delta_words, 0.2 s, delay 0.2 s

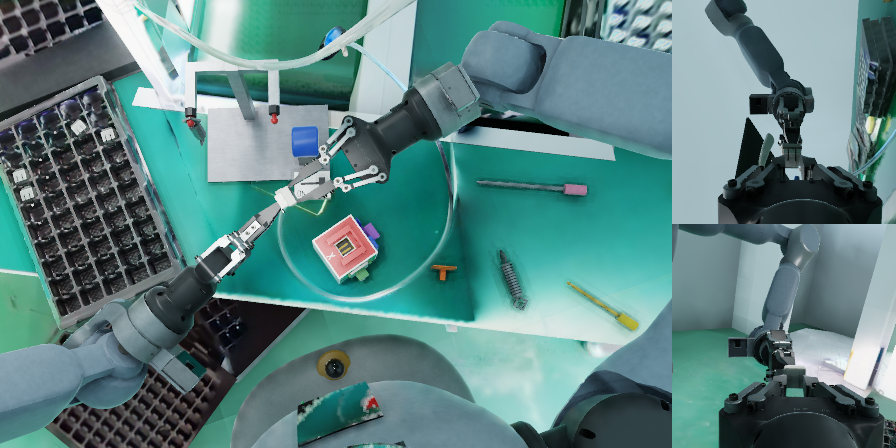R -52 844 194, -85 18 -49, -52 -16 84, 17. L -74 848 177, 72 -20 66, 7 97 22, 17. Camera 1129, 0 98 18, 100 0 0

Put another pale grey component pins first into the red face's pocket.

R left 1 near 1 tipaway 0 close 12 L right 0 tipaway 0 open 13
